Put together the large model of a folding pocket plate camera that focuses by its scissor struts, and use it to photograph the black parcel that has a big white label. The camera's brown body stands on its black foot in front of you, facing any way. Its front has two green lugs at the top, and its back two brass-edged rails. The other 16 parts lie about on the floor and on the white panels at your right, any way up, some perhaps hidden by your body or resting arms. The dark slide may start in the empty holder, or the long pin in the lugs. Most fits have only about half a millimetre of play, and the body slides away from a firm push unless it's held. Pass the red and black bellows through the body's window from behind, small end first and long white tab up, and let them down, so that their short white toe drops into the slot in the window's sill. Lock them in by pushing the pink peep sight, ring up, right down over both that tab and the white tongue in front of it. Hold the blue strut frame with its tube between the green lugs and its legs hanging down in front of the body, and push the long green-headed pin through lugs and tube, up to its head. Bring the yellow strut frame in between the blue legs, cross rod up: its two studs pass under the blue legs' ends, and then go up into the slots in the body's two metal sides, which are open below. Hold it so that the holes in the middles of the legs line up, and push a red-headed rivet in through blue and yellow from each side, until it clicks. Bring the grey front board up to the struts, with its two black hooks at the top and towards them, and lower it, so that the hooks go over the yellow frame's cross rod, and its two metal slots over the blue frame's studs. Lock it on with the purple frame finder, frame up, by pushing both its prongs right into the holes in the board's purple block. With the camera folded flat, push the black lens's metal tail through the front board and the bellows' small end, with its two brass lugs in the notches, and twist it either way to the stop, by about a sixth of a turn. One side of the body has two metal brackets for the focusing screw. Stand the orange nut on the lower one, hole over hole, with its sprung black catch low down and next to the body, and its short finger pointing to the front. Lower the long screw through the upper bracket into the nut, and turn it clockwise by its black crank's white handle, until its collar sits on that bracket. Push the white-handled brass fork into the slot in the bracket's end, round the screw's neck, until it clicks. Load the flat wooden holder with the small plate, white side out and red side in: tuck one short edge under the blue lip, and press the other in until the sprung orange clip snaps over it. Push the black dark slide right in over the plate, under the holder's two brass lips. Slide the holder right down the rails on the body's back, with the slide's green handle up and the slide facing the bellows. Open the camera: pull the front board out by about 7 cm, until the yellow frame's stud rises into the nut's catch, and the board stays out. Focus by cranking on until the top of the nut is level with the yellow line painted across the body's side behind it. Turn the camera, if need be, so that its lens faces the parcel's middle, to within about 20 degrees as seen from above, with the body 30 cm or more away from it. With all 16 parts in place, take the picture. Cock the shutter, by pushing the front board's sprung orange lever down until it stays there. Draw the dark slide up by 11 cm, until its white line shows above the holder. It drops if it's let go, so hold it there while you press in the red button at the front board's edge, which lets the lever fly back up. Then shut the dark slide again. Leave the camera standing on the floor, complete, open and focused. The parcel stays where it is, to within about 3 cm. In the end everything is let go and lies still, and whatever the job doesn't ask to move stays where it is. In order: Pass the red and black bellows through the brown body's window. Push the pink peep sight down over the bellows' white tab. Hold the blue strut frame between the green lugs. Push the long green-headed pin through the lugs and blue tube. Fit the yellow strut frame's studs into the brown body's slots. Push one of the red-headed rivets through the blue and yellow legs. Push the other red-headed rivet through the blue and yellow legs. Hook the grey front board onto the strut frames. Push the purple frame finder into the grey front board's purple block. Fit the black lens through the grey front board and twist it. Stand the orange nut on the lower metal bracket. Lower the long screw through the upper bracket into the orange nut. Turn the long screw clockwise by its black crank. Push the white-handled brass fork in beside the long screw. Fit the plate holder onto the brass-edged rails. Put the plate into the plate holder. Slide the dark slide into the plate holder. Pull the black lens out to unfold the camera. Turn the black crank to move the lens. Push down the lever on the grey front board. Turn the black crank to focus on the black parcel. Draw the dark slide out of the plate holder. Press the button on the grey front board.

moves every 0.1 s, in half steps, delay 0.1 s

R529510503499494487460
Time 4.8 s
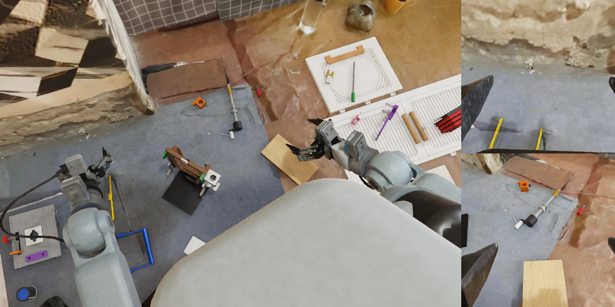C573 R544744338442561554569500572102e634652236 L394740324469559575593504536102e454699183

R558518506496486472460
R544510509498490480460
R544510509499490480460
R561522503496486472460
R546512508497492481472
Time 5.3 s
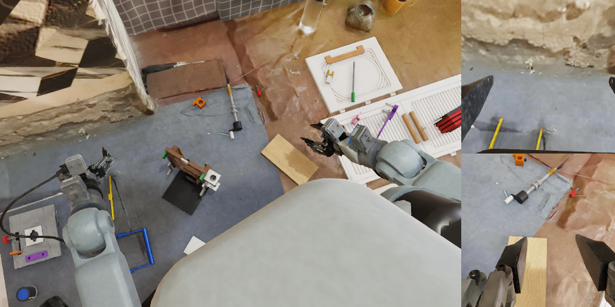C573 R557748339451574547559489580033e638646242 L394740324469559575593504536102e454699183

R546512508497492481488
R560520505496486472500
R546512510499490480500
R545514506498490480500
R561522503496486472500
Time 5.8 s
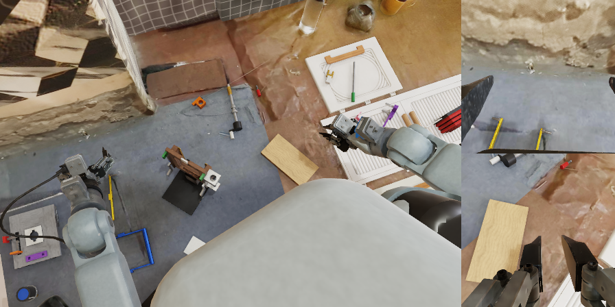C573 R568751340462583540549481585021e642639251 L394740324469559575593504536102e454699183

R546512510499490480500
R547514506498492480500
R562520506496486472500
R544512509497490481500
R547512506497492481500
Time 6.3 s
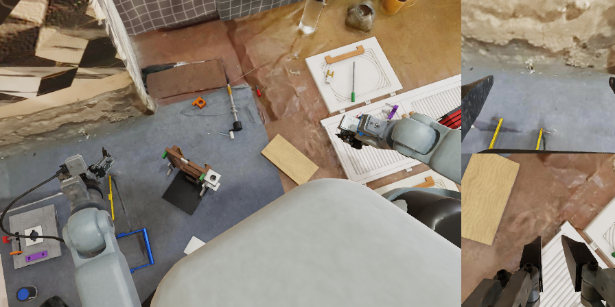C573 R582755343475590535536475590021e644633260 L394740324469559575593504536102e454699183

R562518506496488472500
R546512508498490480500
R543514507498490480500
R562520506496486472500
R543514505497490481500
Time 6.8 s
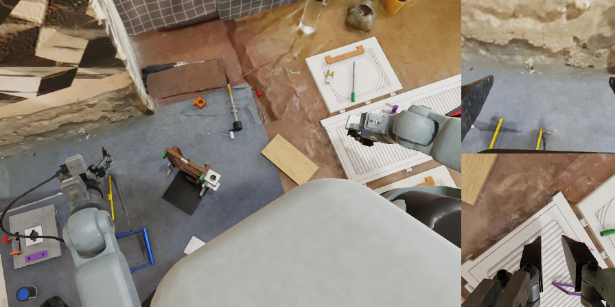C573 R595759345491595531520471593021e644628269 L394740324469559575593504536102e454699183

R547516502497492481500
R562520502496486472500
R546514504498490480500e493476549
R547516502496492479500e491476553
R564520502494486472500
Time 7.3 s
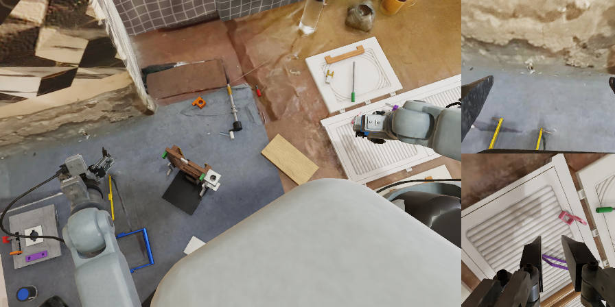C573 R606762345506596529507471595021e643623280 L394740324469559575593504536102e454699183

R548514504497490481500
R547514506498490480500
R562518506496486472500
R545512507498490480500
R549514507498492480500e472484564
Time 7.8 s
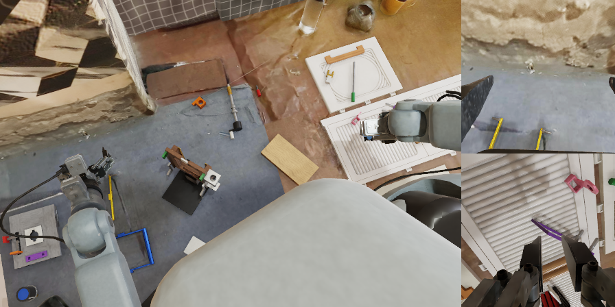C573 R619765347523593527491474596021e639621292 L394740324469559575593504536102e454699183

R562518508496486472500e486516529
R553510507498490478500
R542516502499494482500
R557518508495486474500
R543514505496494483500
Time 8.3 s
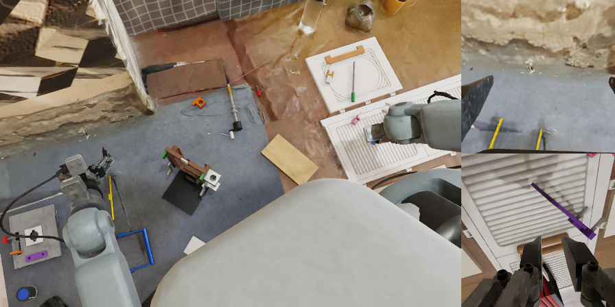C573 R633769349539587528474481595021e637626295 L394740324469559575593504536102e454699183

R543514505499494482500
R560516512498486473500
R544518498497494481500
R540514501498494484500
R544512509498490480500
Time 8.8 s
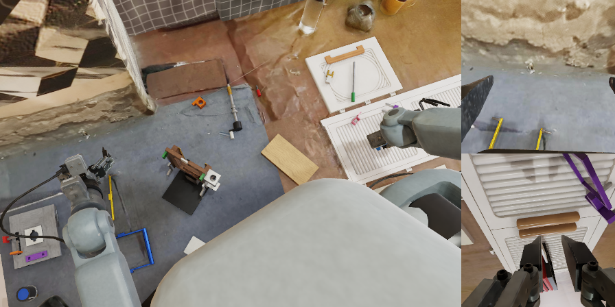C573 R644772351551580531464487592021e637635292 L394740324469559575593504536102e454699183

R548516500496492479500e494544483
R526510500498496488500e499530480
R521506502500498494500
R524504505499496491500
R525508502497496490500
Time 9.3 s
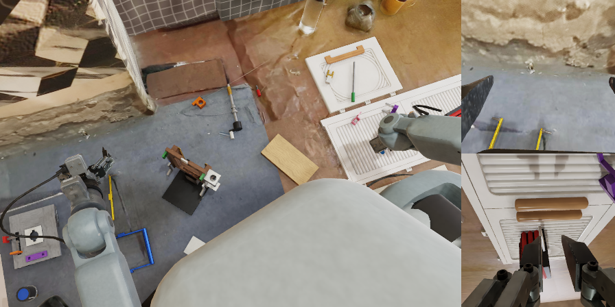C573 R652774352559574533457494590021e636642289 L394740324469559575593504536102e454699183

R520508499499498491500e497526481
R517506501499498493500e498526478
R514508497498498495500
R519504501500498494500
R515504500500498494500
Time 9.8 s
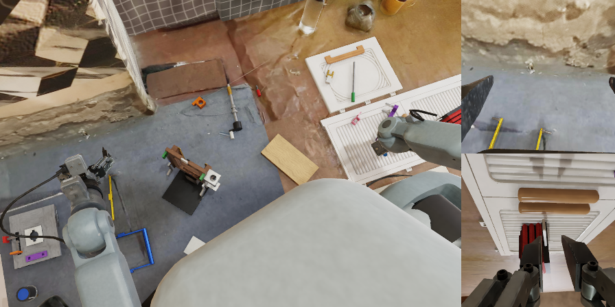C573 R656775352563570534454497589021e635646287 L394740324469559575593504536102e454699183

R511504500
R504502500e499516480
Re501514481
R502502496
hold
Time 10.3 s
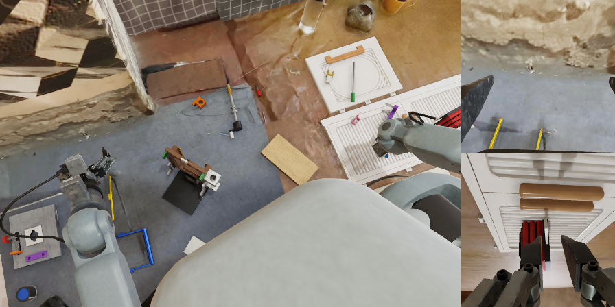C573 R657775352564569534454498589021e635650284 L394740324469559575593504536102e454699183

hold
R519518506
R537534515499498497500
R550536520
R553536519e479550483
R545530516e481546484
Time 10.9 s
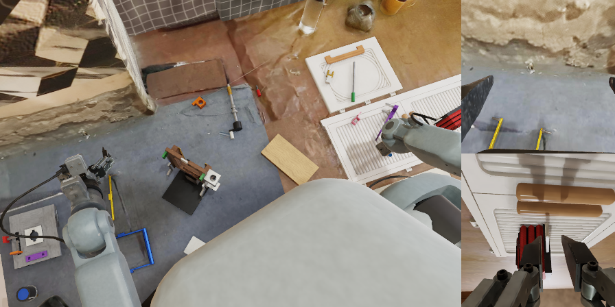C573 R664783356563569535452500588021e632655283 L394740324469559575593504536102e454699183

R535526510
R527518513
R521518511
R513512505
R508506501
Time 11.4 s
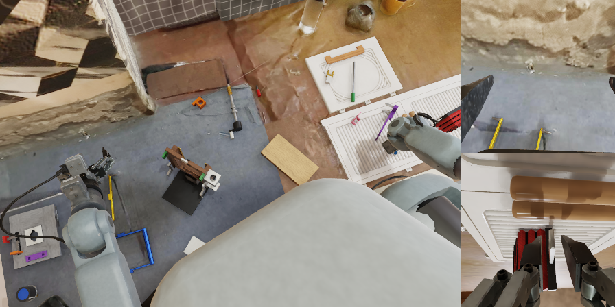C573 R670788358564569534453499588021e629662282 L394740324469559575593504536102e454699183

R504502502501498498480
R500502500501498498480e497508492
R498504499500500500489
hold
hold
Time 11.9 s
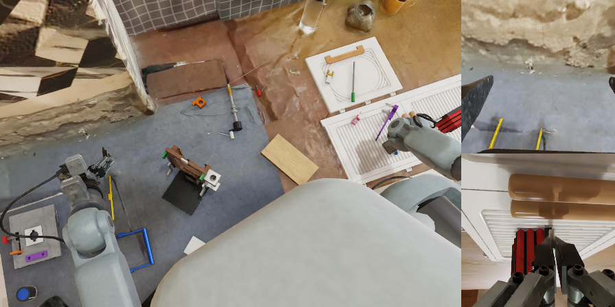C573 R671788359564568535452499588005e629662281 L394740324469559575593504536102e454699183

R499502497
R499502497
R499502497
R499474497
R499444497
R500412506
R497398512
R493438508
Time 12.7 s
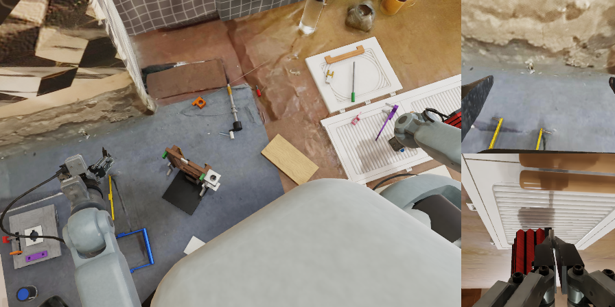C573 R672773358565568534454500589005e634653281 L394740324469559575593504536102e454699183

R491480507e507488492
R494500500e500506489
hold
R500494504
R500496504
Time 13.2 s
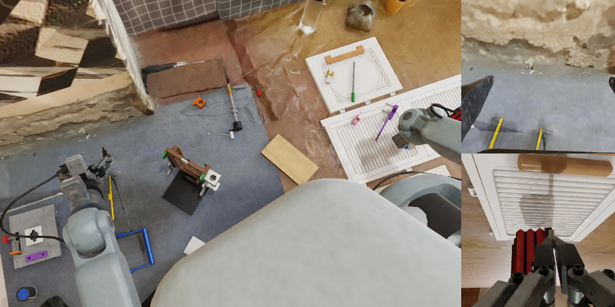C573 R671771358564569534453500588005e637647281 L394740324469559575593504536102e454699183

R500496506
R501496507
R500496504
R502496505
R502496505
R502496505
R502496505
R478472511493504512497
R454450518488510525497
R439430538488512530497
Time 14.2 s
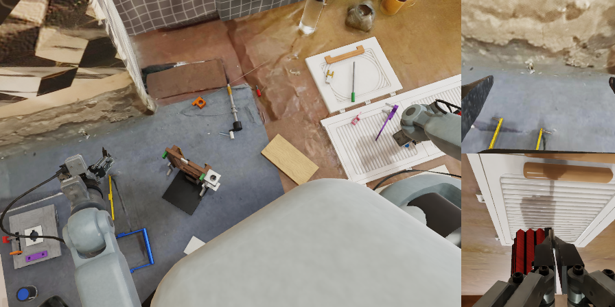C573 R667767358559576528457500590005e638642283 L394740324469559575593504536102e454699183

R435434532487512531497
R441438523485510531497
R443438524485510531497
R444436525488512530497
R444436525488514530497
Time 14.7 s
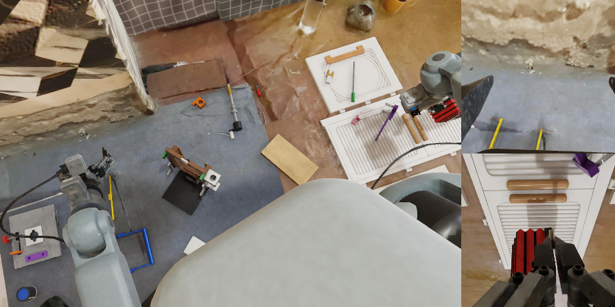C573 R651752364536593510468502595005e639628289 L394740324469559575593504536102e454699183

R446438526485514531497
R447438528487514531497
R447438530489514528497
R446442526489514528497
R443446524489514528497
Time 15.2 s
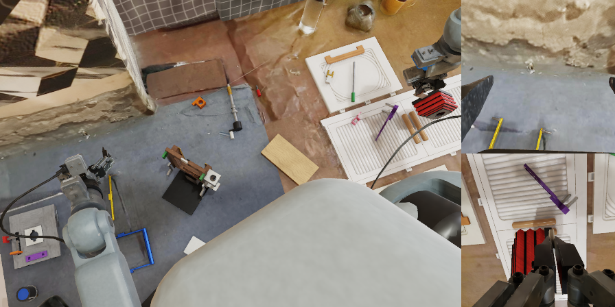C573 R635737368508599494479508597005e638624294 L394740324469559575593504536102e454699183

R446452517489514526497
R445458512491514522497
R443462511491514522497e484458534
R467476506495508513497e487464527
R471480503496508509497
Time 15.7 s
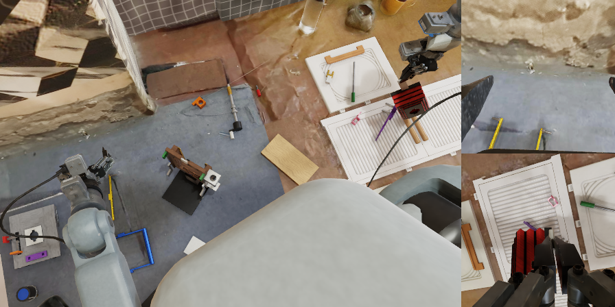C573 R621727372487598487488512599005e635618302 L394740324469559575593504536102e454699183

R444480499493512517497
R438476505493510517497
R440478504496510516497
R439484497496514516497
R428484496495514517497
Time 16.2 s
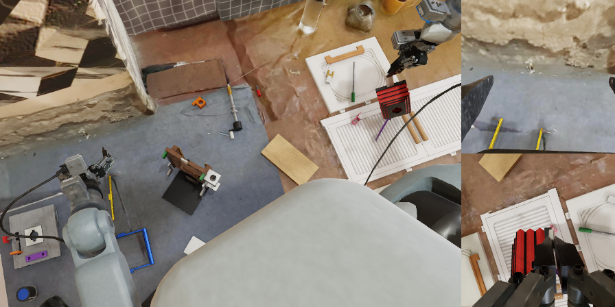C573 R606723372471594485498515599005e634615304 L394740324469559575593504536102e454699183

R421484498498512516497
R424490497499512513497
R419492493498512514497
R446492495501506509497
R448494496501506509497e508520486
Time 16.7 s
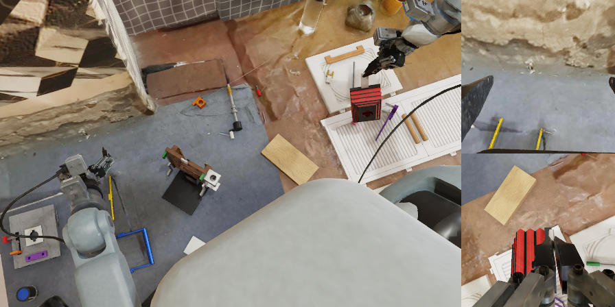C573 R589720371459590487507517598005e635618301 L394740324469559575593504536102e454699183

R433494494500512511497
R418494490499512513497
R443494492501506509497
R445494491501506509497
R434498488501510509497e505510487
